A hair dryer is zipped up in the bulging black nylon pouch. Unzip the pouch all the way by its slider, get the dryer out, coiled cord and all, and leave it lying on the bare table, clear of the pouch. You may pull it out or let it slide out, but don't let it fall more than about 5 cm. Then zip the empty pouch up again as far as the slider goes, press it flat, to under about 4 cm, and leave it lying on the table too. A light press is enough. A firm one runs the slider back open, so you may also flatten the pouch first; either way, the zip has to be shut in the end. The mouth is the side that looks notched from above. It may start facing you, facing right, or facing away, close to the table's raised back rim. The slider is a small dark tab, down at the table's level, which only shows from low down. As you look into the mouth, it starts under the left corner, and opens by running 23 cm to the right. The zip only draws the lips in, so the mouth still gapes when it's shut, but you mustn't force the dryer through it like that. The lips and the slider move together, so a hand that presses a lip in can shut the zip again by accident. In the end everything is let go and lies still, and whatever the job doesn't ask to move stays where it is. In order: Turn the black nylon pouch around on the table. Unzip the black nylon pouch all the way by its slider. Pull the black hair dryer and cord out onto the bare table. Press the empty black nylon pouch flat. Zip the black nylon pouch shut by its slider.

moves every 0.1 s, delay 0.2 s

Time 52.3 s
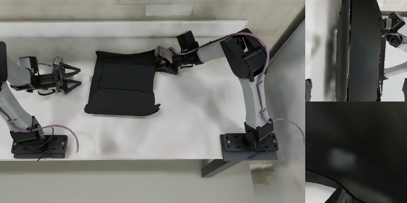C566 R509735395419558507508500600027 L430720376593522529520403510089

R499501493498497500500
R499501493497498500500
R504499493497498500500
R509497493498498500500
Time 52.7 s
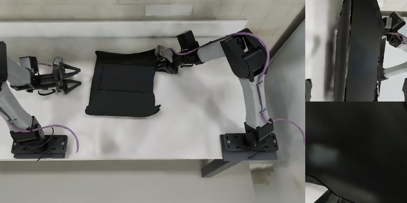C566 R509736396420559509509498600034 L430720376593522529520403510089

R522493492498498500500 L513503501500503500500
R534489490498498500500 L527506502499506501500
R537479485497498498515 L533505502500507501500
R531470479498497496515 L529502505502505501500
R519463474498495496509 L521499508504502502500
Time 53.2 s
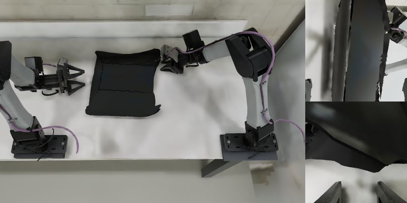C566 R520736397423562511513498599040 L438722374595522520520403511089

R513454474500494497515 L518498510504502502500
R511447477501493497514 L518497509504502502500
R514446476501494497507 L520498508503502502500
R507458481501494500500 L513497511504500502500
